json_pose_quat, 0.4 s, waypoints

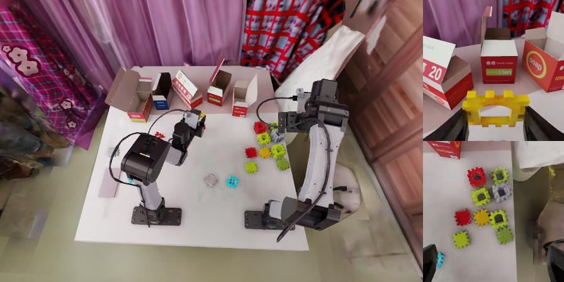R 278 -272 294, 44 1 -90, 2 -100 0, 98. L 425 78 113, 93 -33 -18, -34 -94 0, 50. Camera -140 3 944, 47 1 -88, 4 -100 0
{"right": {"position": [0.278, -0.272, 0.294], "rotation": [0.001, -0.974, -0.008, -0.228], "gripper": 0.098}, "left": {"position": [0.425, 0.078, 0.113], "rotation": [0.110, 0.757, -0.131, 0.630], "gripper": 0.050}}

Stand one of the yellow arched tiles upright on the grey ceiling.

{"left": {"position": [0.423, 0.079, 0.106], "rotation": [0.108, 0.766, -0.133, 0.620], "gripper": 0.047}}
